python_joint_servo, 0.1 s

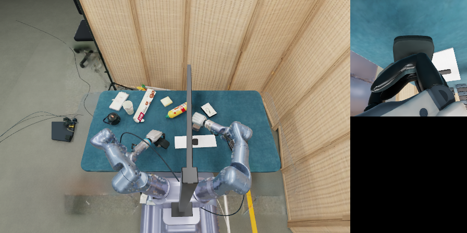R joints 68 -89 -15 -59 -78 47 -4, 497 -113 79, -4 3 -100, 48 88 0, 70, tips -27 87 121, -39 145 132, -35 80 77, -48 80 63, -63 77 56. L joints -53 -82 10 -101 53 61 14, 339 141 80, -26 -53 -81, 90 -43 0, 46, tips 13 97 110, 33 138 133, 34 76 83, 44 79 65, 61 78 58. Camera -173 17 1266, 52 3 -85, 4 -100 -1
right.servo_j([1.189, -1.545, -0.266, -1.025, -1.366, 0.817, -0.062])
right.gripper.move(0.070)
right.move_thumb(-0.027, 0.087, 0.121)
right.move_index(-0.039, 0.145, 0.132)
right.move_middle(-0.035, 0.080, 0.077)
right.move_ring(-0.048, 0.080, 0.063)
right.move_little(-0.063, 0.077, 0.056)
left.servo_j([-0.921, -1.437, 0.173, -1.767, 0.928, 1.073, 0.245])
left.gripper.move(0.046)
left.move_thumb(0.013, 0.097, 0.110)
left.move_index(0.033, 0.138, 0.133)
left.move_middle(0.034, 0.076, 0.083)
left.move_ring(0.044, 0.079, 0.065)
left.move_little(0.061, 0.078, 0.058)

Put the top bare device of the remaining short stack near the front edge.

right.servo_j([1.188, -1.571, -0.286, -0.952, -1.413, 0.827, 0.002])
right.gripper.move(0.077)
right.move_thumb(-0.026, 0.087, 0.121)
right.move_index(-0.039, 0.144, 0.132)
left.gripper.move(0.029)
left.move_thumb(0.013, 0.096, 0.110)
